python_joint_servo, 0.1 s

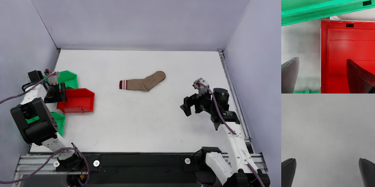R joints -2 50 36 -24 -30 -19, 262 -242 149, 71 48 -52, 54 -84 -3, 86. L joints 27 96 63 -32 14 20, 328 448 57, 48 -2 -88, 7 -100 6, 62. Camera -177 12 946, 52 -1 -85, -1 -100 1
right.servo_j([-0.042, 0.874, 0.627, -0.413, -0.531, -0.330])
right.gripper.move(0.086)
left.servo_j([0.468, 1.680, 1.094, -0.556, 0.237, 0.348])
left.gripper.move(0.062)

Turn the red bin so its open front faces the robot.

left.servo_j([0.460, 1.685, 1.060, -0.506, 0.248, 0.364])
